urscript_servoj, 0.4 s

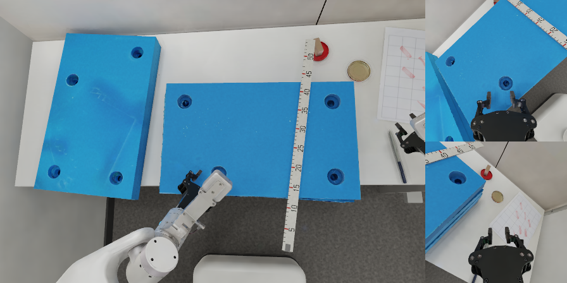R joints 77 58 -101 -69 58 14 9, 638 -381 161, 75 15 -64, 50 -76 41, 29. L joints -79 46 97 -107 -91 40 32, 501 99 178, 58 -25 -78, -62 -75 -23, 43. Camera 460 4 894, 19 11 -98, 0 -99 -11
servoj([1.3376, 1.0149, -1.7566, -1.2097, 1.0197, 0.2479, 0.1588]) # right
rq_move(151) # right
servoj([-1.3848, 0.8110, 1.6991, -1.8664, -1.5903, 0.6994, 0.5565]) # left
rq_move(101) # left

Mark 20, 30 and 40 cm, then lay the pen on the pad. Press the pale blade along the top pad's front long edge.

servoj([1.2799, 1.1061, -1.7333, -1.2725, 1.1363, 0.2302, 0.1141]) # right
rq_move(154) # right
servoj([-1.2967, 0.6597, 1.6402, -1.8880, -1.7854, 0.5958, 0.8786]) # left
rq_move(104) # left
